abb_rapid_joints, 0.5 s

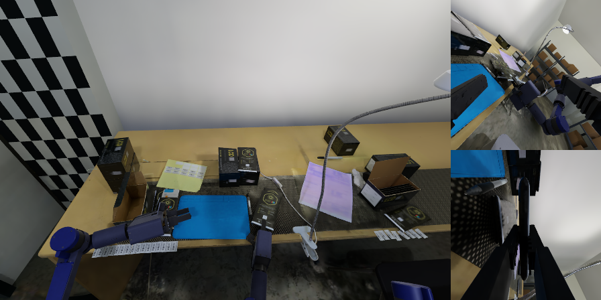R joints -47 89 5 -71 -64 89 16, 555 -144 58, 98 -21 0, 0 0 100, 9. L joints 56 106 -95 -91 -68 77 29, 506 123 205, 34 -94 0, -67 -24 70, 82. Base. Camera 170 0 744, 77 0 -64, 1 -100 1
T_ROB_R: MoveAbsJ [-47.4,89.1,5.3,-70.9,-63.6,88.6,15.8], vmax, fine, tool0;
T_ROB_R: g_MoveTo 8.5;
T_ROB_L: MoveAbsJ [56.0,106.4,-95.4,-91.4,-68.1,76.5,28.6], vmax, fine, tool0;
T_ROB_L: g_MoveTo 82.0;
Set_base [0.0,0.0,0.0];

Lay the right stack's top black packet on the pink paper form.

T_ROB_R: MoveAbsJ [-46.5,88.2,3.7,-73.4,-63.2,89.8,15.2], vmax, fine, tool0;
T_ROB_R: g_MoveTo 0.0;
Set_base [-0.3,-0.2,0.0];
